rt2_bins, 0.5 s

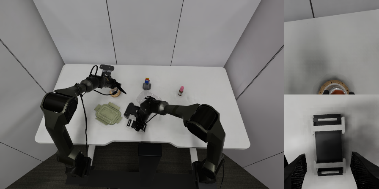R 222 25 62, 5 23 -97, 96 -27 -1, 56. L 451 192 113, 59 -15 -80, -24 -97 1, 20. Camera -162 -14 910, 56 3 -83, 5 -100 0

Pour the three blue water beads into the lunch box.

0 132 126 134 136 161 67 132 128 128 128 128 128 128 235
